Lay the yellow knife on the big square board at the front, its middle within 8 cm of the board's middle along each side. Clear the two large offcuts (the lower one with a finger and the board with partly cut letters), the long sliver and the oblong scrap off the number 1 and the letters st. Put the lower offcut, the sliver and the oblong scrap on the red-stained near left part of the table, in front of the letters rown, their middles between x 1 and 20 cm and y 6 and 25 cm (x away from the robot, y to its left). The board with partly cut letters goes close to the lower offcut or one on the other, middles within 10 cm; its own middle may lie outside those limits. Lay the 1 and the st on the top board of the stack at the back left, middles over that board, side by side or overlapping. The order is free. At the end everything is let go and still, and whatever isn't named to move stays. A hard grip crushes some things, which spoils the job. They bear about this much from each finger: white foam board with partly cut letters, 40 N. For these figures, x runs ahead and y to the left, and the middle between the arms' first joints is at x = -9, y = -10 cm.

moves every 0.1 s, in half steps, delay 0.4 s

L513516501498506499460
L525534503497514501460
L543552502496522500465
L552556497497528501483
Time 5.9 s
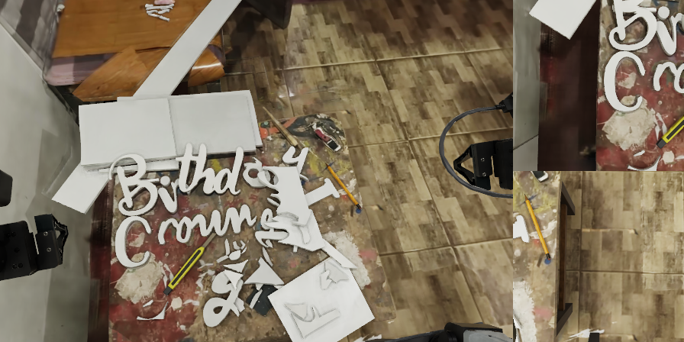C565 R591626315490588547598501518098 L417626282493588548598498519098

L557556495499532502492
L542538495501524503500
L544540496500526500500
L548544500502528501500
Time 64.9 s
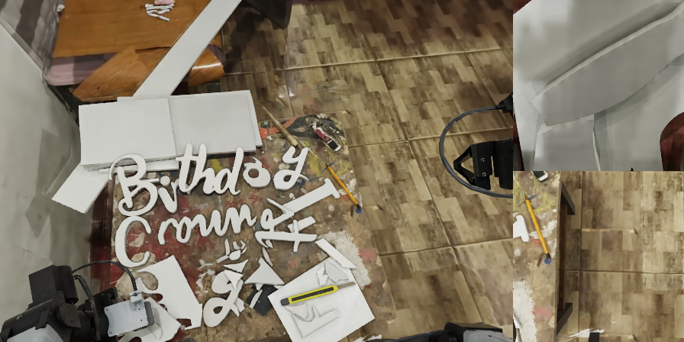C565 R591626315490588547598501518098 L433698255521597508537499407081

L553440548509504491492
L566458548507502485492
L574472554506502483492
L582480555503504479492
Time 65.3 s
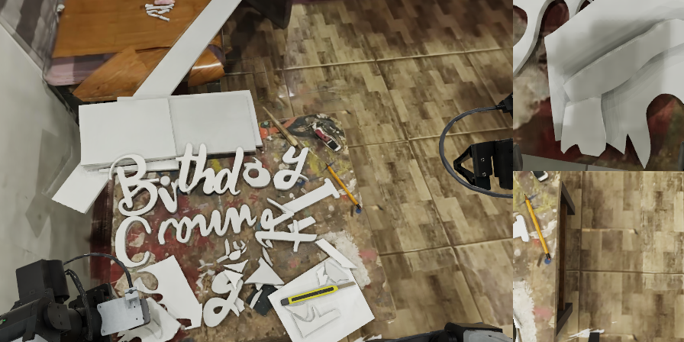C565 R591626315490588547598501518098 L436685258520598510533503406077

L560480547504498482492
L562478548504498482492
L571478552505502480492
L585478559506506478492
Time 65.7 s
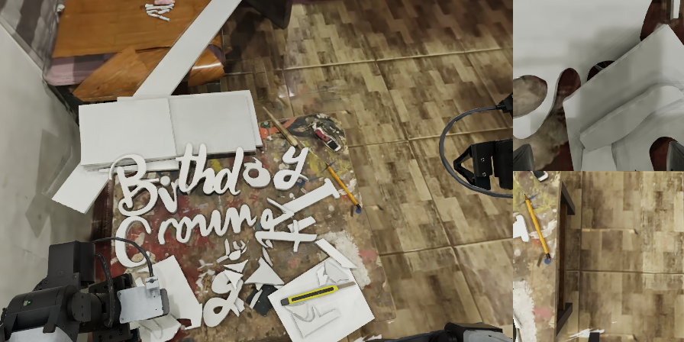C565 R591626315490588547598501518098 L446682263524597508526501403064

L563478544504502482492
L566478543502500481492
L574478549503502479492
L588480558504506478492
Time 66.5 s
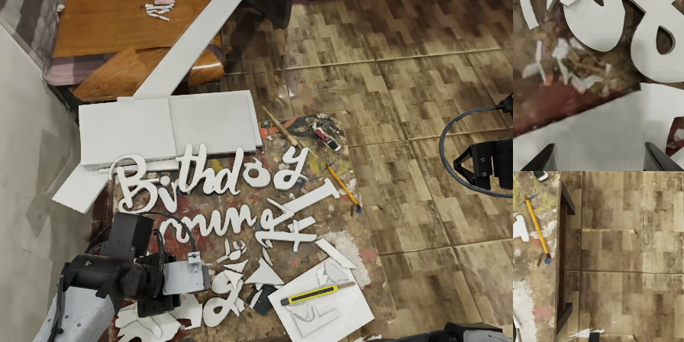C565 R591626315490588547598501518098 L466683274534594506519500402040

L568478540500506480500
L569478542500506480500
L578478547501508478500
L594480554502510477500
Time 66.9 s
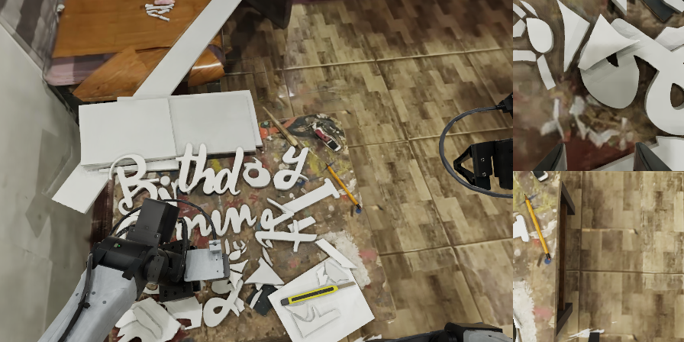C565 R591626315490588547598501518098 L476683279538592504514498401035

L570480539500506480500
L570480539500506480500
L578478545500508480500
L594480554501512478500
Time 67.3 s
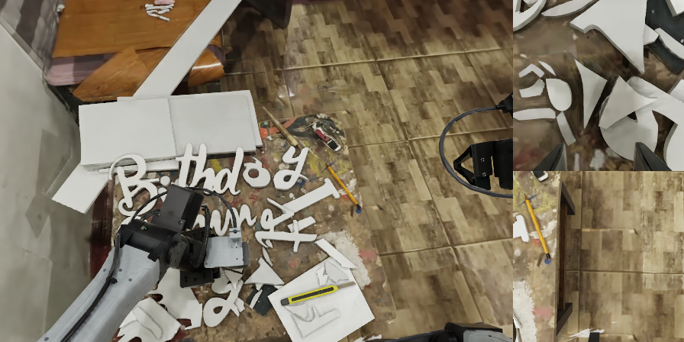C565 R591626315490588547598501518098 L486683285543590502509498400035

L570482539500508480500
L570482539498508479500
L577480542498508479500
L590480548498510479500
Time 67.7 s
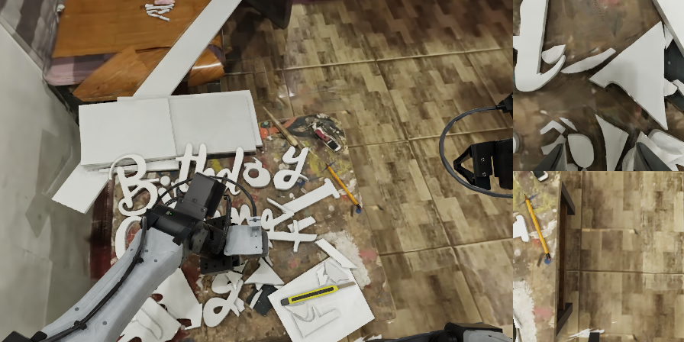C565 R591626315490588547598501518098 L496683290548588500505497400035

L573484533498508481500
L559496529499508482500
L549504527499506482500
L547510526499506484500
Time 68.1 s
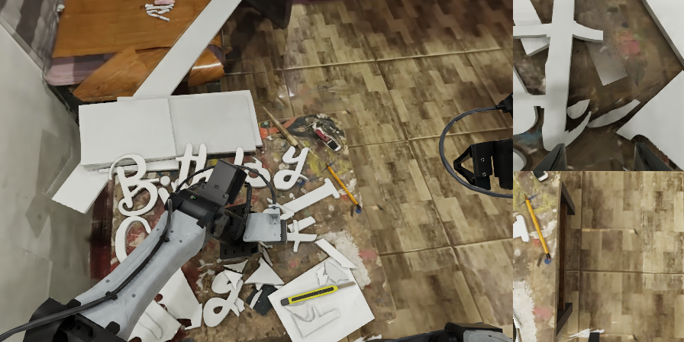C565 R591626315490588547598501518098 L506683296552585497500497400035

L542510519498506486500
L540504518500506487500
L536498518500506487500
L530498516501504489500
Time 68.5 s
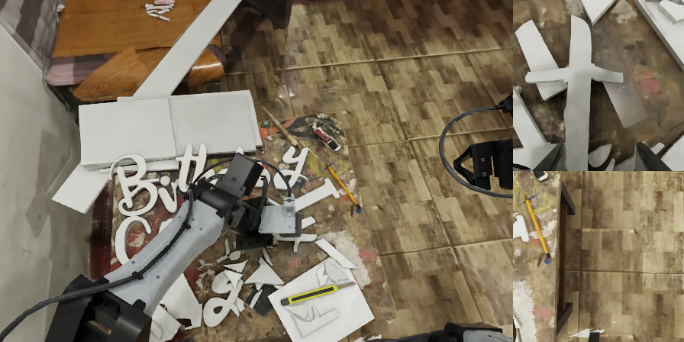C565 R591626315490588547598501518098 L512686299555583496497496400035

L524498515503502493500
L521502512504500495500
L516508509503498499500
L510510507
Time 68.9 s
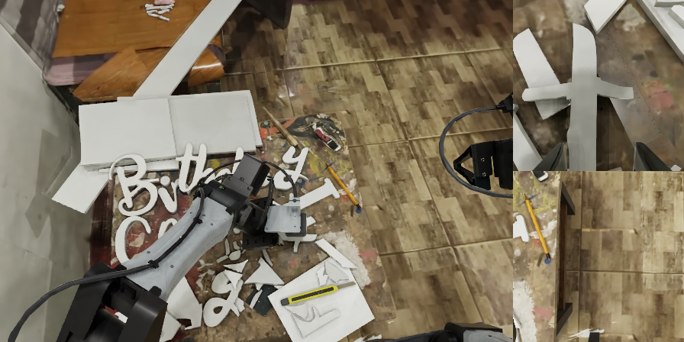C565 R591626315490588547598501518098 L514689300556583494496496400035

L505510504
L505510504
L505508503
L505508503
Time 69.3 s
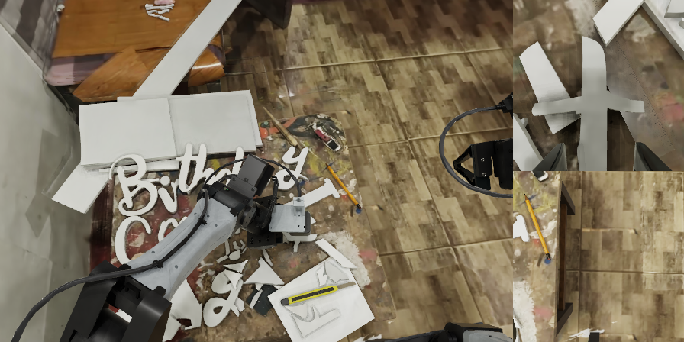C565 R591626315490588547598501518098 L516689301556583497496499400035

L505508503
L505508503
L505508503
L505506503
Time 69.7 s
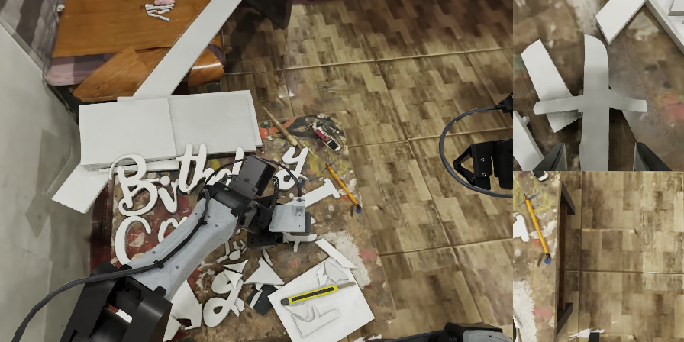C565 R591626315490588547598501518098 L516689301556583498497499400035

L505500503
L507494503
L507492503
L505492503
L505492503
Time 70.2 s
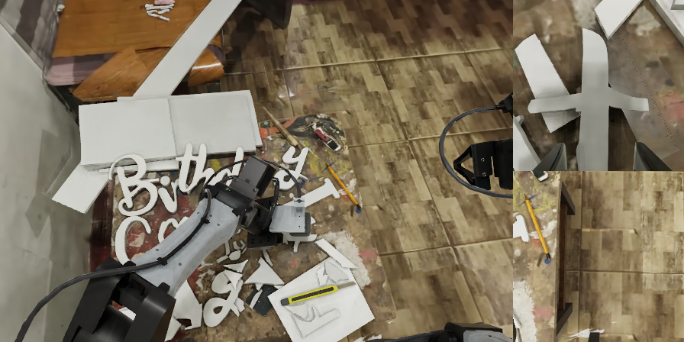C565 R591626315490588547598501518098 L516691301555583496497498400035

L505492503
L505492503
L505492503
L505492503
L505492503
L505492503
L505492503
L505494504
L505494504
L505494504
L505494504
L503494503
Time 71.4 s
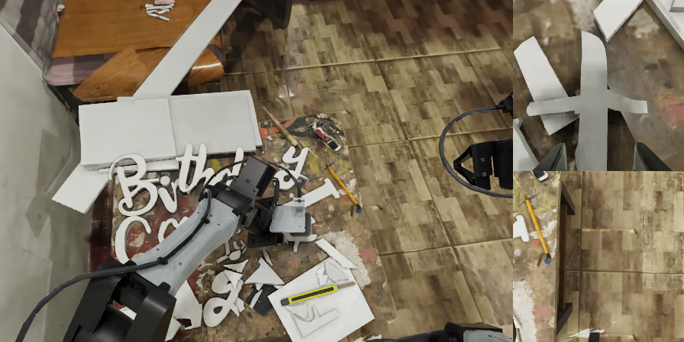C565 R591626315490588547598501518098 L516691301556583496496497400035

L504504506503502499500
L506512507
L505520504
L502522501
L501522498
L499520493
L496524489
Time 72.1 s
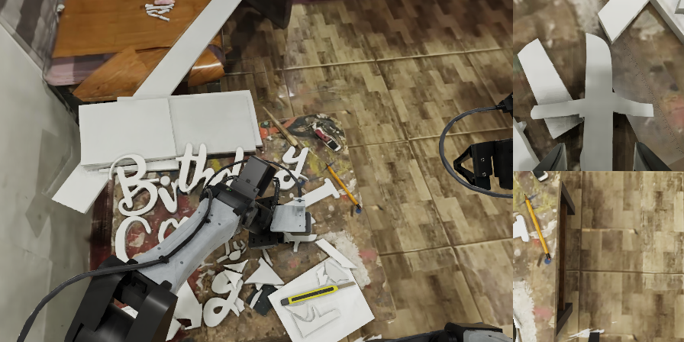C565 R591626315490588547598501518098 L517693302556583497496499400035

L494528489
L493530486
L493526486495504502500
L493520486
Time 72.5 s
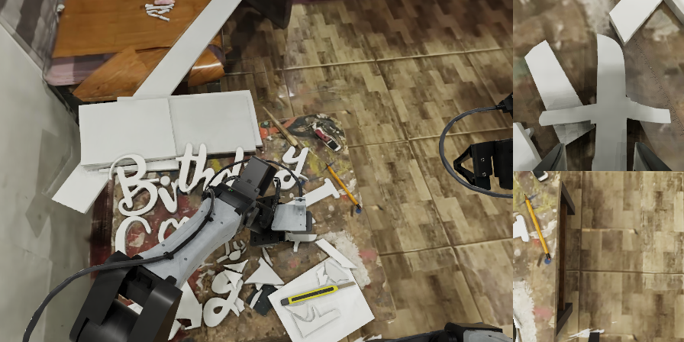C565 R591626315490588547598501518098 L518694303557582498496500400035

L494514489
L494510489
L494510489
L493510490
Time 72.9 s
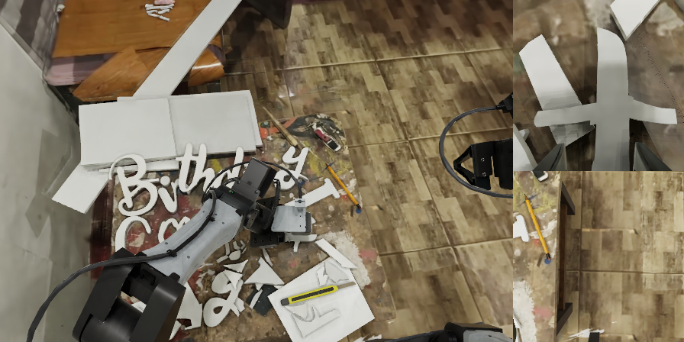C565 R591626315490588547598501518098 L518696303557582497496499400035

L493510490
L493510490
L493510490
L493512490
L494510489
L495508491
L496506494
L496506494
L496506494
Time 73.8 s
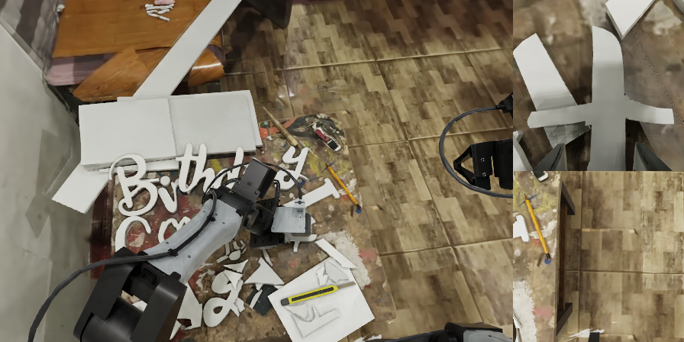C565 R591626315490588547598501518098 L518697302557582497496499400035

L496506494
L497504497
L497504497
L497504497
L497504497
L498504495
L497504497
L497504497
L497504497
L497504497
L497504497499500502495
L497504497499500502495
L497504497499500502492
L497504497499500502492
L497504497499500502492
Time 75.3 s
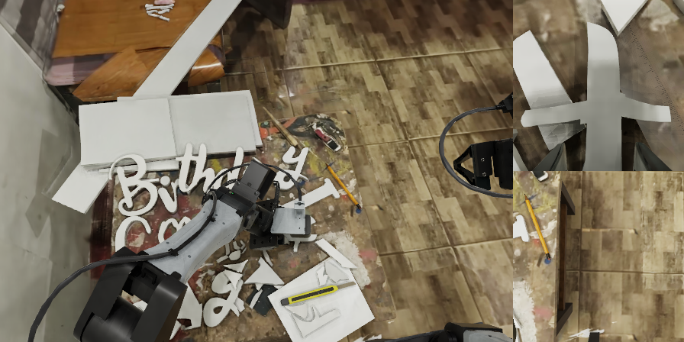C565 R591626315490588547598501518098 L518697302557582496495499400032

L497504497499500502492
L498502499499500502492
L498502499500500500492
L498502499500500500495
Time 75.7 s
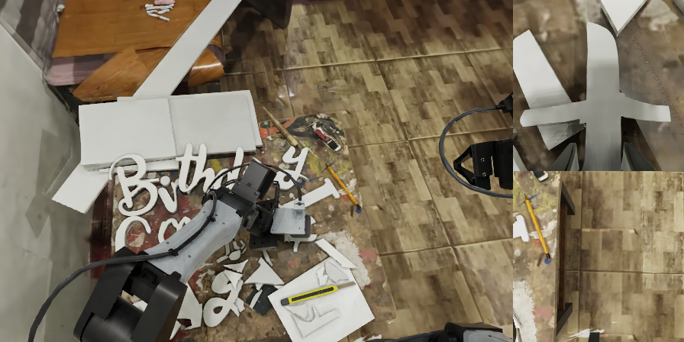C565 R591626315490588547598501518098 L518697302557582496495499400021

L498502499500500500495
L502484505505500498506
L507464514509500495500
L503420517511500494500
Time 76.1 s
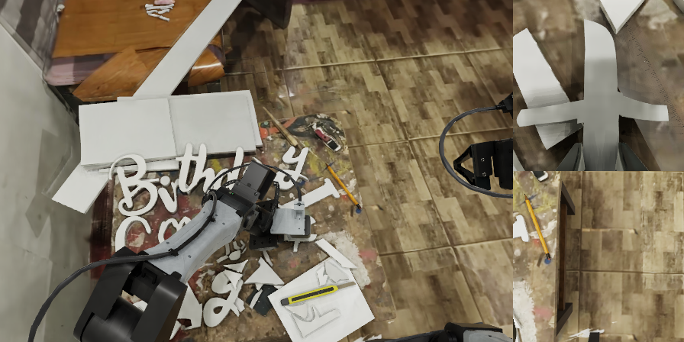C565 R591626315490588547598501518098 L518697302557582496495499400018

L502376521514500493500
L482370540518488490500
L467378566525476485500
L449408569518470489500
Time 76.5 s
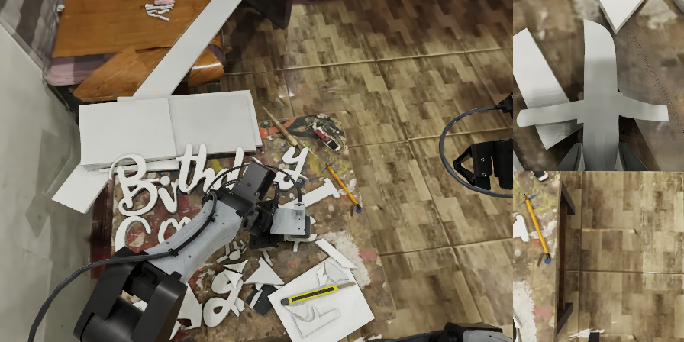C565 R591626315490588547598501518098 L517697301556582495495498400018

L434438567512464492500
L430454561507462494500
L425460558506462496500
L420460560506460496500
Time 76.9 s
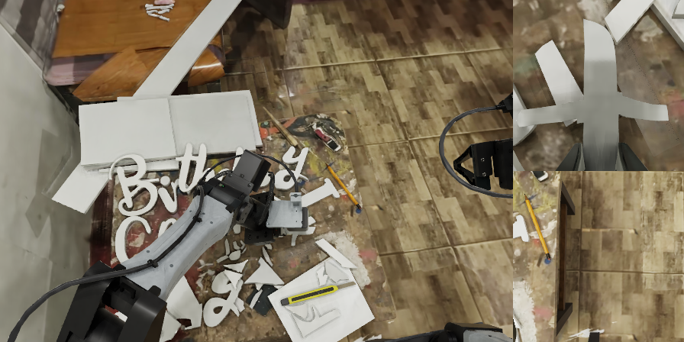C565 R591626315490588547598501518098 L513685306558581502501501400018

L418458559508460497500
L419458557508458497500
L419458557508458497500
L418460559506458496500
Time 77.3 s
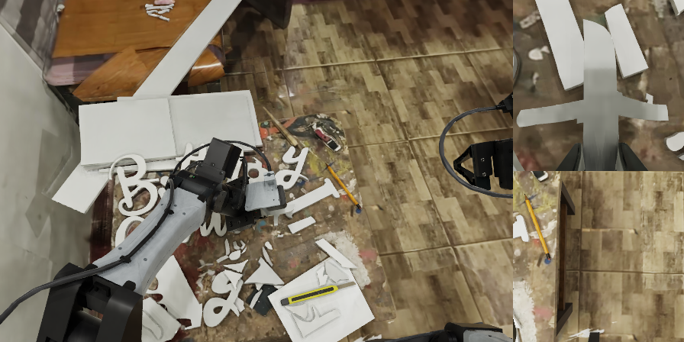C565 R591626315490588547598501518098 L502684314559580512519501402018

L416460558506460496500
L415460560506458496500
L416460563507458499500
L418460564507458499500
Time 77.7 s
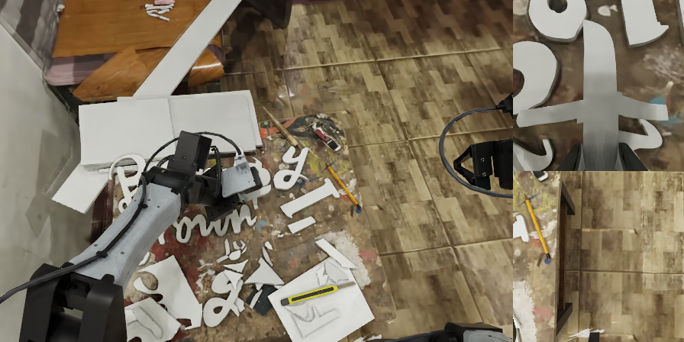C565 R591626315490588547598501518098 L489683322556580523537500407018

L416460567507458499500
L414458573510458498500
L413462575510458498500
L412472572505458498500
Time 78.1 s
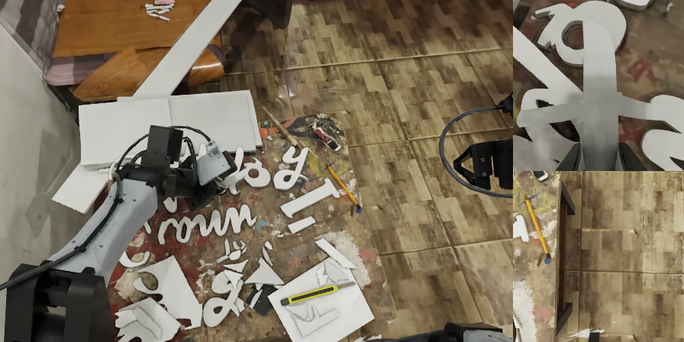C565 R591626315490588547598501518098 L477683328552580532554498416018

L412478572503458499500
L412476572504458500500
L410474571504456500500
L408472570504456500500
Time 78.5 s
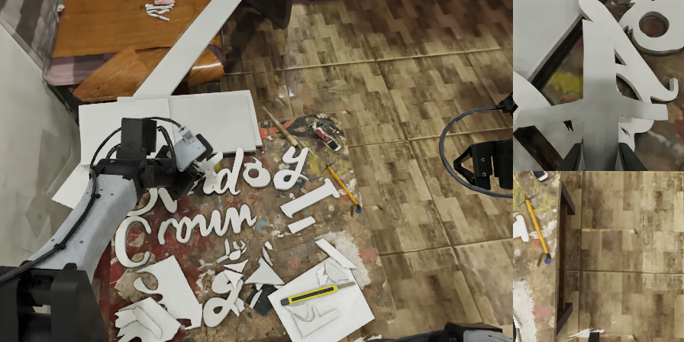C565 R591626315490588547598501518098 L465680337546578542569499427018

L407474569504456500500
L406474567504456500500
L405476564504456500500
L405476564503456499500
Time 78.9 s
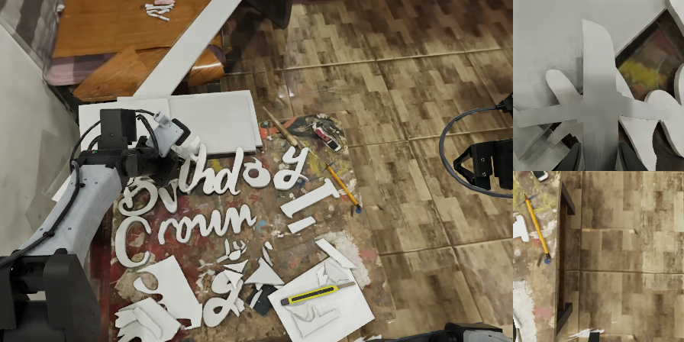C565 R591626315490588547598501518098 L453680345538578549581497441018

L403476563503456499500
L403476563503454499500
L403476559502454501500
L403476559502456501500
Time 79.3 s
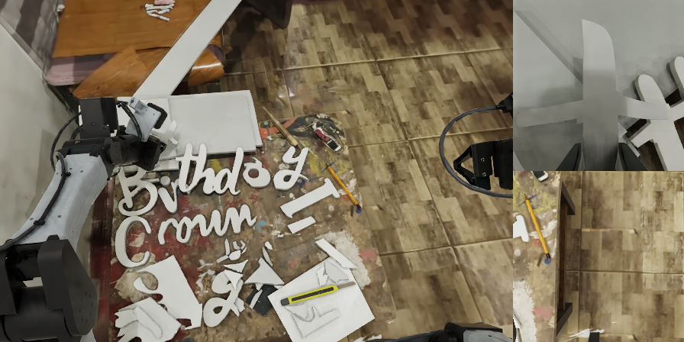C565 R591626315490588547598501518098 L441680354529578555590497457018

L401476558504456502500
L398478559504456502500
L422480541504466502500
L433496535504470502500
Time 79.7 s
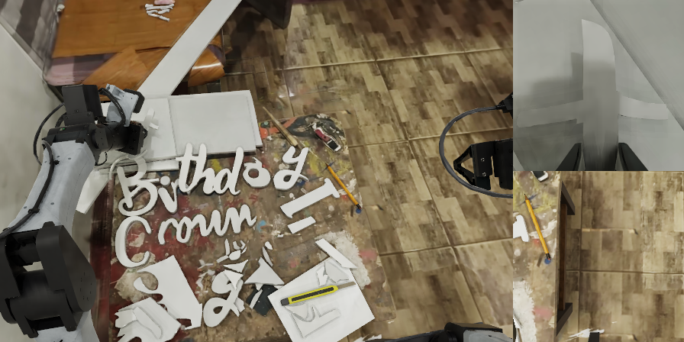C565 R591626315490588547598501518098 L429679363519579559597495475018

L443508529504472502500
L445514528502472501500
L451510521502476501500
L458504516505480504500
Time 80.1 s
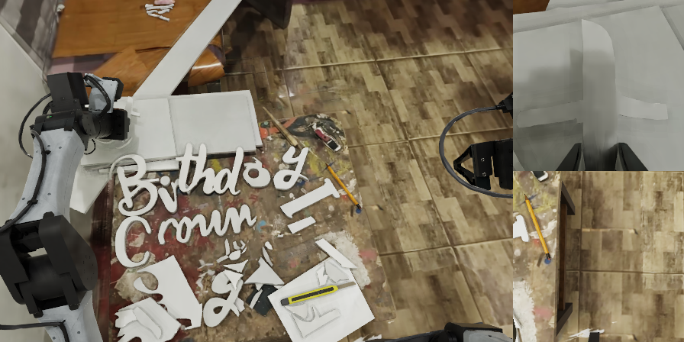C565 R591626315490588547598501518098 L418680369511579561599494489018

L466498513504484506500
L471498511504486506500
L475506506501488507500
L477504507502488505500
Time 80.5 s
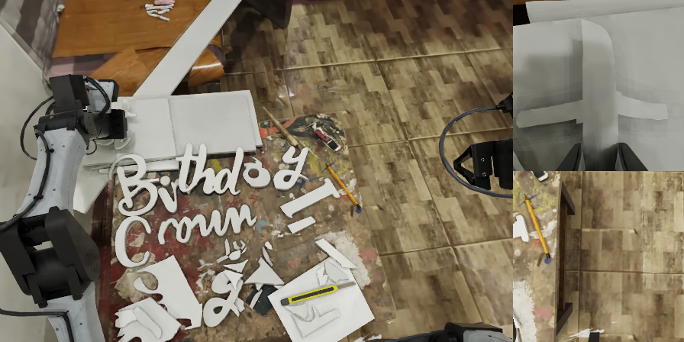C565 R591626315490588547598501518098 L415686371507580559600493497018

L479508503501488507500
L481516502499488506500
L483522499497488507500
L484518501498488508500
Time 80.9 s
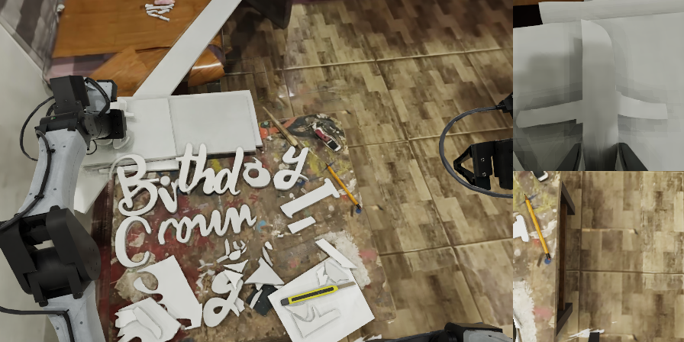C565 R591626315490588547598501518098 L413686372504579561600495499018

L484512501499490506500
L485510500497490505500
L488504501500492504500
L488504501500492504500
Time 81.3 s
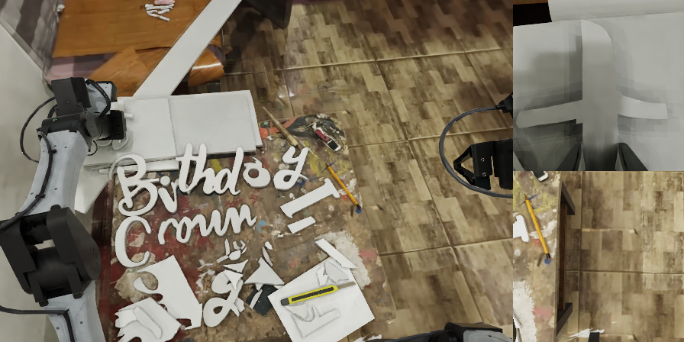C565 R591626315490588547598501518098 L412688373501579561600497502018

L488504501499492502500
L490500502501492503500
L490500502501492503500
L490500502500492504500
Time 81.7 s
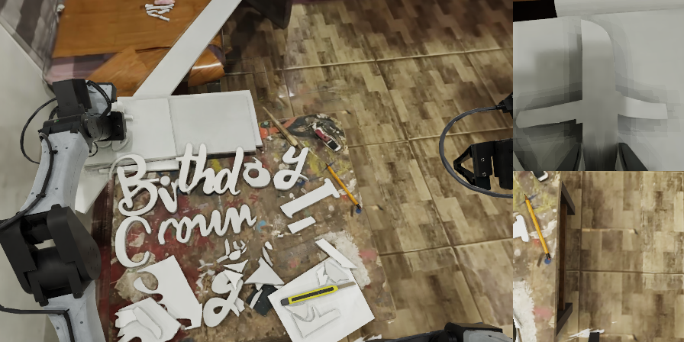C565 R591626315490588547598501518098 L412689372501580560600498502018

L490500502498492504500
L490500502501494503500
L490498502501494503500
L490500502499494502500
L490500502500494504500
L490500502500492504500
L488500501500492504500
L490500502501494503500
L490500502499494502500
L490500502499494502500
L490498502500492504500
L488500501500492504500
L488500501500492504500
L490500502501494503500
L490500502501494503500
L490500502499494502500
L490500502499494502500
L490498502500494504514
L490498502500492504514
L490500502500492504508
L490500502501494503500
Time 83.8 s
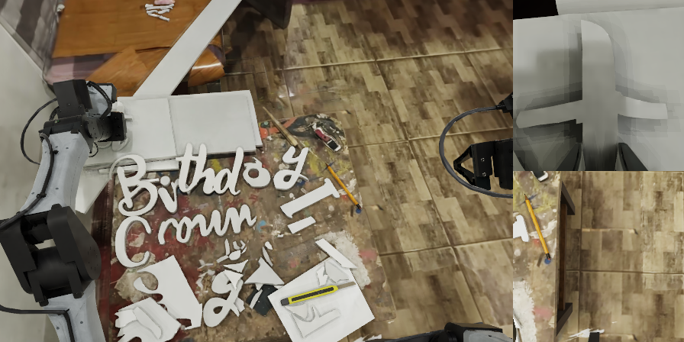C565 R591626315490588547598501518098 L411690372500580560600498503018

L490500502499494502500
L490500502499494502500
L489480506505494504500
L486458511508492506500
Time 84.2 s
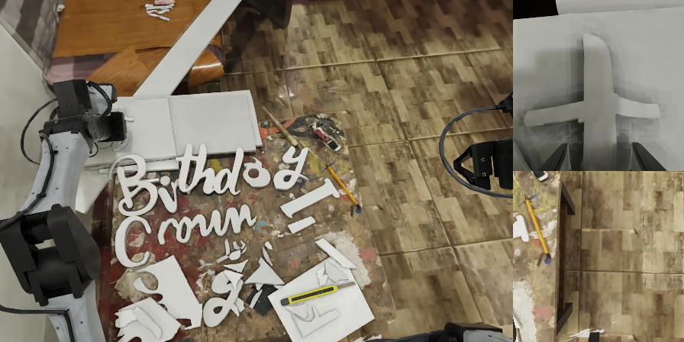C565 R591626315490588547598501518098 L411690372500580560600498503031

L487412514515492507500
L485368517521492507500
L511354509521500507516
L534348502523506508516
L546360495521510507507
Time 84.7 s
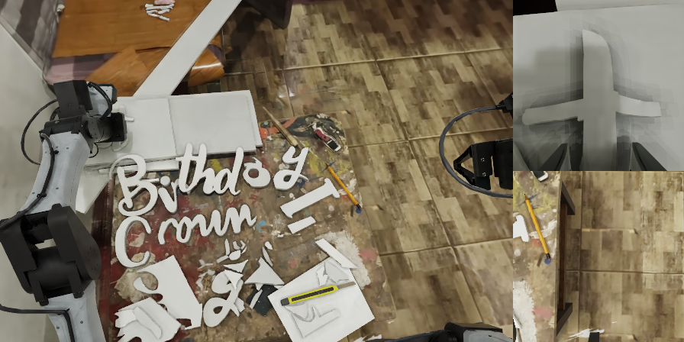C565 R591626315490588547598501518098 L411690372500580559600498503031

L563392483517516506500
L572430473511520505500
L578456470507522503500
L558456480507516503500
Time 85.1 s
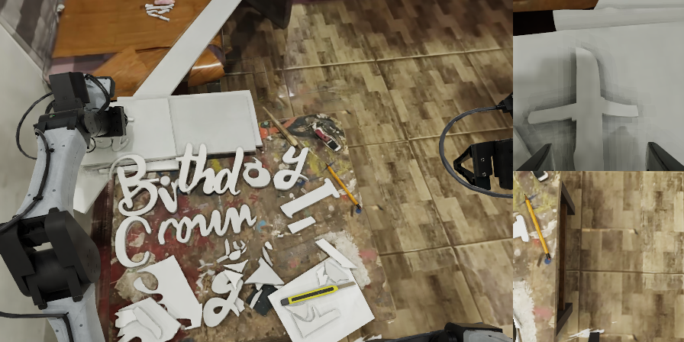C565 R591626315490588547598501518098 L416679372501578563600499500046

L558448480510518502500
L562440480514520504500
L572438473514522504500
L560436484514518504500
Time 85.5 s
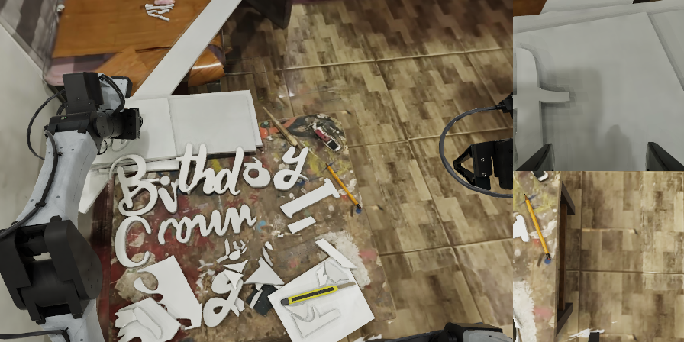C565 R591626315490588547598501518098 L428679366508579560599498490046

L562440484513518501500
L564446481513520501500
L572450473511522501500
L558446483513518501500
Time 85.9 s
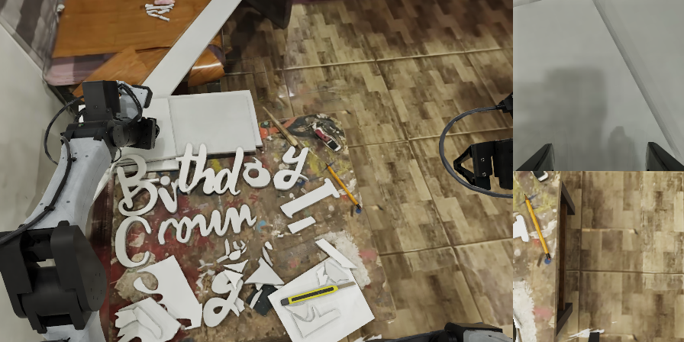C565 R591626315490588547598501518098 L439679362514580559598499479046

L562444484513518501500
L566446482513518501500
L573450474513522501500
L558448483513518500500
